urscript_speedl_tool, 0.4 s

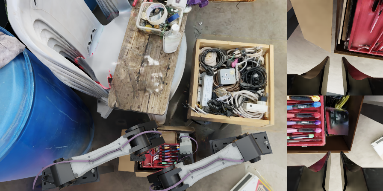R 153 1255 0, 11 94 32, 99 -13 5, 17. L -109 1278 21, -14 99 -4, 99 14 0, 23. Camera 881, -5 96 28, 100 6 0

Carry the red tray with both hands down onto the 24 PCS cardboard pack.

speedl(in_tool([0.019, -0.013, -0.071, 0.01, 0.01, -0.02]), a=5) # right
rq_move(204) # right
speedl(in_tool([0.001, -0.014, -0.073, 0.00, 0.00, 0.01]), a=5) # left
rq_move(185) # left
